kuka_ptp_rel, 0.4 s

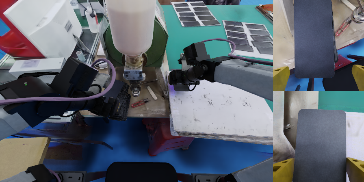R joints 16 104 72 -29 5 12, 429 -203 95, 50 4 -86, 5 -100 -2, 72. L joints -34 74 58 -44 -3 -12, 269 139 161, 44 -23 -87, -37 -93 6, 91. Camera 58 5 561, 54 2 -84, 2 -100 -1

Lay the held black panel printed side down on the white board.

R: PTP_REL {A1 0.04, A2 -0.06, A3 -0.23, A4 0.30, A5 0.22, A6 -0.06}
R: GRIP(61.4)
L: PTP_REL {A1 0.00, A2 -0.05, A3 -0.18, A4 0.16, A5 0.00, A6 -0.08}
L: GRIP(91.5)
